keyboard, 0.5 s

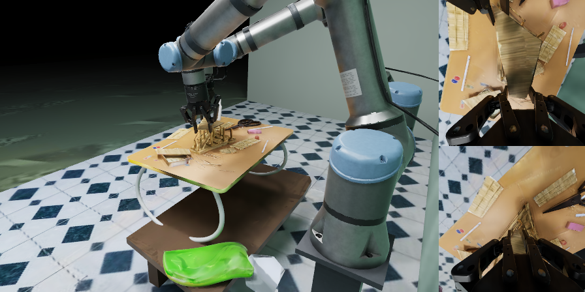R -59 350 1145, 2 100 -9, 95 1 33, 27. L -59 349 982, 13 99 4, 96 -12 -24, 49. Camera 441, 0 39 92, 100 0 0

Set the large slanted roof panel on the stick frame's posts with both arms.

R> a3 f4 w2 q1 l1 x27 L> f4 w3 q1 x40
